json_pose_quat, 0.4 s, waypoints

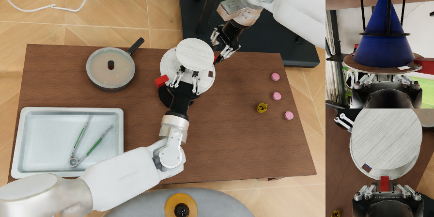R 630 -134 380, -5 9 -99, 91 42 -1, 31. L 596 -49 423, 93 -33 15, 34 94 0, 27. Camera 158 198 1068, 39 -20 -90, -10 -98 18
{"right": {"position": [0.630, -0.134, 0.380], "rotation": [0.048, -0.537, -0.842, -0.024], "gripper": 0.031}, "left": {"position": [0.596, -0.049, 0.423], "rotation": [0.745, 0.111, 0.644, -0.132], "gripper": 0.027}}

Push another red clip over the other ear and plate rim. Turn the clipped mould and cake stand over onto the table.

{"right": {"position": [0.633, -0.141, 0.391], "rotation": [0.046, -0.539, -0.841, -0.022], "gripper": 0.035}, "left": {"gripper": 0.012}}
